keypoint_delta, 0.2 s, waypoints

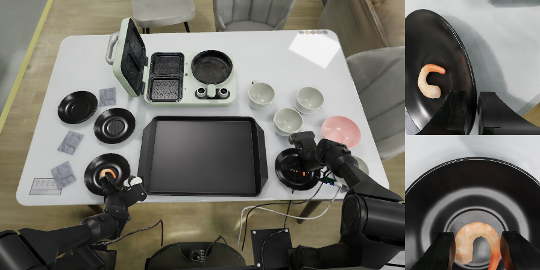R 314 822 284, -4 98 17, 98 1 19, 35. L -293 827 200, -31 78 54, 39 62 -68, 8. Camera 856, -1 90 44, 100 1 0

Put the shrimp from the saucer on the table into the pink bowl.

R526438514508498513500497506 L504466501497495507504504496
